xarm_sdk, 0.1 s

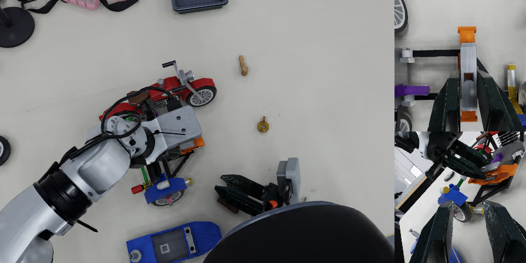R 191 -25 73, 68 73 -3, 55 -54 -63, 28. L 279 33 52, 7 -49 -87, -100 -5 -5, 14. Camera 76 54 684, 33 -10 -94, -28 -96 0
right.set_servo_cartesian([190.7, -25.4, 73.4, -92.7, -50.6, -40.7])
right.set_gripper_position(286)
left.set_servo_cartesian([278.9, 32.7, 52.2, -176.8, -29.7, -88.8])
left.set_gripper_position(145)

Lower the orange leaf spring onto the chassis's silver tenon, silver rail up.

right.set_servo_cartesian([190.8, -25.4, 73.6, -92.5, -50.6, -40.8])
right.set_gripper_position(294)
left.set_servo_cartesian([278.0, 32.7, 50.4, -177.0, -29.7, -88.7])
left.set_gripper_position(0)
